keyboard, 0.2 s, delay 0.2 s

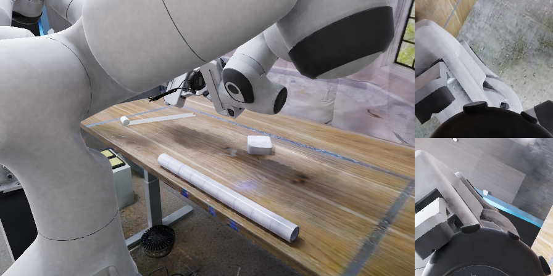R -16 192 896, -70 -1 71, 30 90 31, 75. L -34 190 916, 69 0 -72, 34 -89 32, 66. Camera 418, 0 39 92, 100 0 0

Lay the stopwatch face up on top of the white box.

R> a5 w4 L> x7
